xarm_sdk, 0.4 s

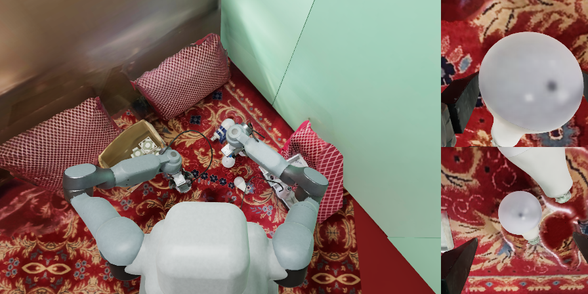R 486 -136 108, 14 -15 -98, 72 69 -1, 88. L 287 155 72, -18 -10 -98, -50 87 0, 80. Camera 53 -20 1524, 29 0 -96, 4 -100 1
right.set_servo_cartesian([486.0, -135.6, 108.2, -179.6, 11.9, 133.7])
right.set_gripper_position(735)
left.set_servo_cartesian([286.6, 154.9, 72.3, 180.0, -11.7, -150.0])
left.set_gripper_position(673)

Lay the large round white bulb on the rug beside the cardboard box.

right.set_servo_cartesian([486.3, -135.5, 108.4, -179.5, 11.9, 133.7])
right.set_gripper_position(740)
left.set_servo_cartesian([281.2, 157.2, 35.9, 179.8, -11.9, -153.3])
left.set_gripper_position(785)
